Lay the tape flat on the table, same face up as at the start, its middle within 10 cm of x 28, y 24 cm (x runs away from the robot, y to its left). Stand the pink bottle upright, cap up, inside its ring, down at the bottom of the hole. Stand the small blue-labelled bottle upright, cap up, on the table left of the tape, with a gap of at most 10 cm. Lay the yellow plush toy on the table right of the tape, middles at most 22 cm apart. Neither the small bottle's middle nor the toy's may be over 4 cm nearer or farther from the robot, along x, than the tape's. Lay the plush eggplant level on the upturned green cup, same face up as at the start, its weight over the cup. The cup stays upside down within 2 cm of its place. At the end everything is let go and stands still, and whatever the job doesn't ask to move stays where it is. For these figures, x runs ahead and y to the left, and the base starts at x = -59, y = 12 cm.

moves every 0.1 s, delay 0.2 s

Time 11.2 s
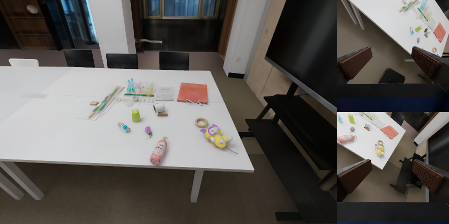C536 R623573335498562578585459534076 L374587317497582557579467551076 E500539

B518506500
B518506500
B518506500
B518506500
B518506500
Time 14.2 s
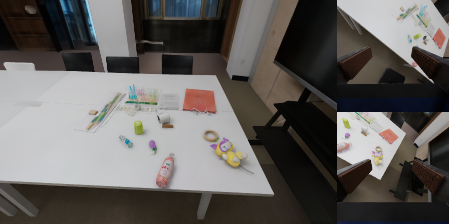C537 R623570339498562578585459534076 L373585320497582557579467551076 E500539

B519505500
B519505500
B518506500
B518506500
B518506500
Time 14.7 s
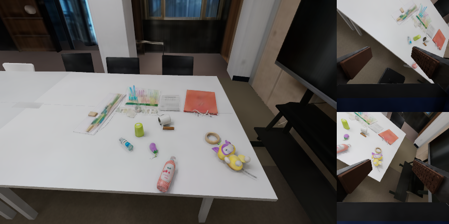C537 R624575333499562578585459534076 L375589315498582557580467551076 E500539

B518506500
B518506500
B518506500
B518506500
B518506500
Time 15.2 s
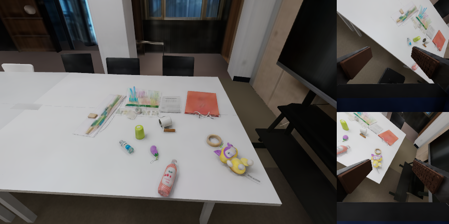C537 R621574332499562578585459534076 L371588315498582557580467551076 E500539

B519506500
B519506500
B519506500
B518506500
B518506500
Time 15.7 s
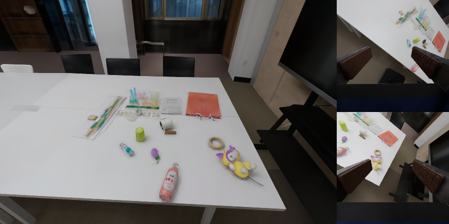C537 R624570337499562578585459533076 L374585322498582557580467550076 E500539

B518506500
B518506500
B518506500
B518506500
B518506500
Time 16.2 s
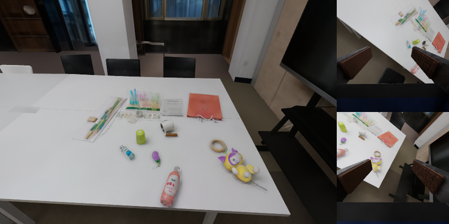C537 R625575334499562578585459534076 L375590317498582557580467551076 E500539

B518506500
B519506500
B519506501
B519506500
B518506500
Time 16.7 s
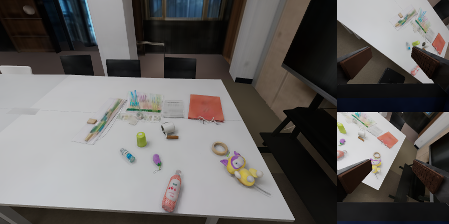C537 R625579334499562578585459534076 L376593317498582557580467551076 E500539

B518506500
B518505500
B518505500
B518506500
B518506500
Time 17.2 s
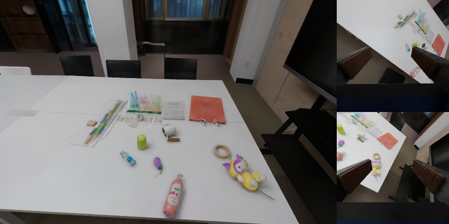C537 R625574333499562578585459533076 L376588316498582557580467550076 E500539

B518506500
B519506500
B519506500
B519506500
B518506500
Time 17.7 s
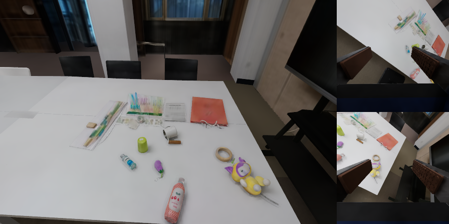C535 R625570335500562578585459533076 L376585321498582557580467550076 E500539

B518506500
B518506500
B518506500
B518506500
B518506500
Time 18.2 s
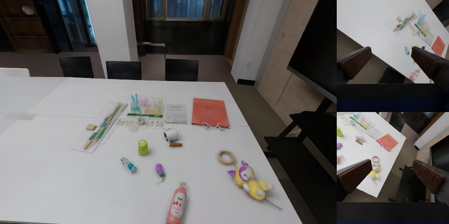C537 R623572337498562578585459534076 L373587319497582557579467551076 E500539

B518506500
B518506500
B519506500
B519506500
B519506500
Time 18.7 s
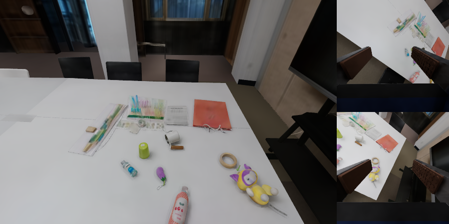C537 R624571338499562578585459534076 L375585321498582557580467550076 E500539

B518506500
B518506500
B518505500
B518505500
B518506500
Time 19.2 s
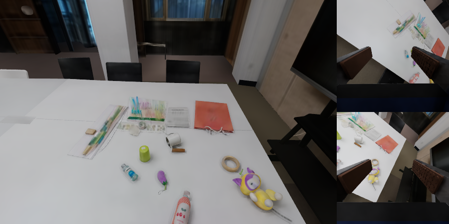C537 R621578335500562578585459533076 L371593321498582557580467550076 E500539

B514505500
B509504500
hold
hold
hold
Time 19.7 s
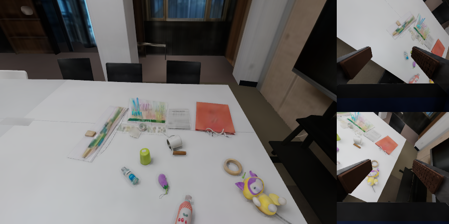C537 R626576333499562578585459533076 L376590318498582557580467550076 E500539

hold
R495503501 L502502505497500499500
R490505501 L503505509495499499500
R489507500 L502508508493499500500
R489507501 L503508508493500499500
R489508501 L503508508493500499500
R490509500 L503507509493499500500
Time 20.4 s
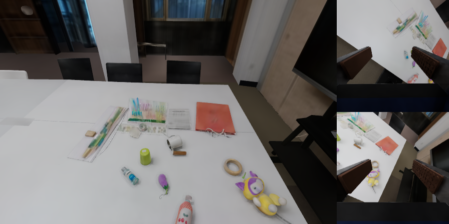C537 R622577334500562578585459533076 L378592322499585552579468553076 E500539

R492511500 L504507509493500500500
R492512500 L504507509494500499500
R494514499 L503507510494499499500
R496514499 L503507510493499499500
R497514501 L505507511494500499500
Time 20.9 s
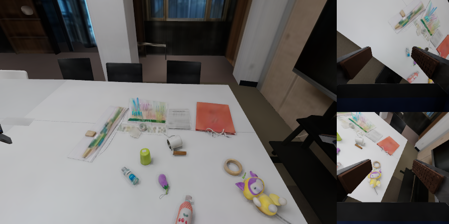C537 R618582335500562578585459533076 L380595327501591542577473558076 E500539

R498514501 L505507510494500499500
R499514500 L505507510494500499500
R500514500 L505507511494500499500
R500514500 L504507511494499499500
R500515499 L504508510494499499500
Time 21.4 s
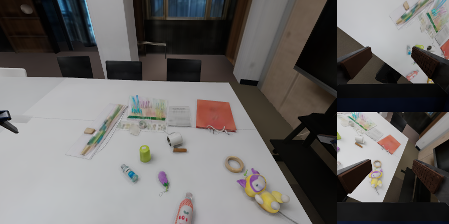C537 R616580334499562578585460533076 L381589330503595532575477562076 E500539

R500514500 L505507510494500498500
R499514501 L505507511494500498500
R500515500 L504507511494499499500
R500515499 L504508510494499499500
R500514500 L505507510494500499500
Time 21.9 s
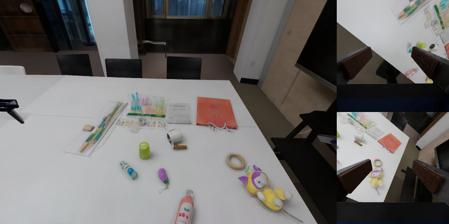C537 R617579334499562578585460533076 L384584337506598521574482565076 E500539

R500514500 L505507511494500499500
R500515499 L504507511494499499500
R499514500 L504507510494499499500
R500514501 L505507510494500499500
R500513500 L505507510494500499500
